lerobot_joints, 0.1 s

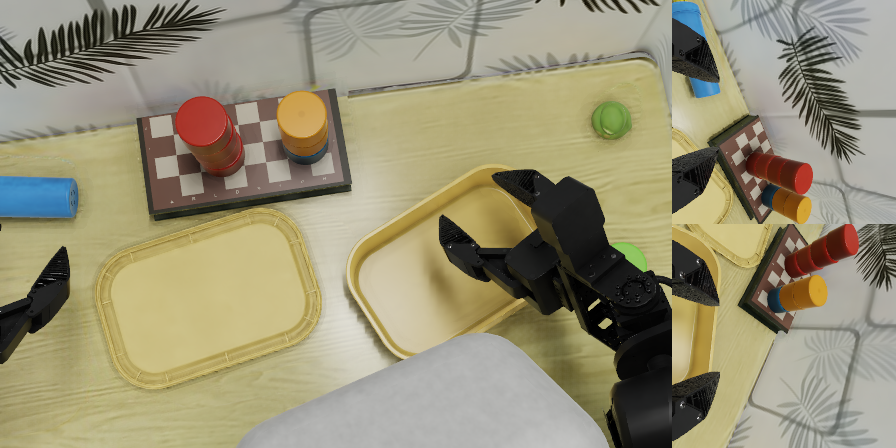R joints 28 -16 4 -154 7 67 28, 346 -149 152, 66 37 -65, 49 -87 0, 66. L joints 35 26 32 -147 21 55 -35, 364 297 197, 71 -39 -58, -48 -88 0, 65. Camera 147 24 1119, 20 -3 -98, -16 -99 0
{"right_j1.pos": 27.9, "right_j2.pos": -15.5, "right_j3.pos": 4.0, "right_j4.pos": -154.0, "right_j5.pos": 6.6, "right_j6.pos": 67.1, "right_j7.pos": 27.6, "right_grip.pos": 72, "left_j1.pos": 34.8, "left_j2.pos": 25.8, "left_j3.pos": 31.8, "left_j4.pos": -146.6, "left_j5.pos": 20.9, "left_j6.pos": 55.0, "left_j7.pos": -35.0, "left_grip.pos": 71}

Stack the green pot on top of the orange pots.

{"right_j1.pos": 35.4, "right_j2.pos": -11.3, "right_j3.pos": -1.1, "right_j4.pos": -154.6, "right_j5.pos": 6.6, "right_j6.pos": 62.1, "right_j7.pos": 25.9, "right_grip.pos": 76, "left_j1.pos": 34.8, "left_j2.pos": 25.8, "left_j3.pos": 31.8, "left_j4.pos": -146.6, "left_j5.pos": 20.9, "left_j6.pos": 55.0, "left_j7.pos": -35.0, "left_grip.pos": 72}
